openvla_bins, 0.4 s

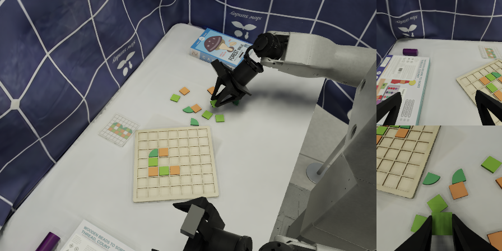R 85 -75 919, -65 65 39, -34 -71 62, 24. L -37 197 580, -85 -11 52, 41 -76 51, 89. Camera 757, 0 -57 -82

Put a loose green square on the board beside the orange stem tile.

108 154 102 128 95 81 51 136 141 113 128 128 128 253
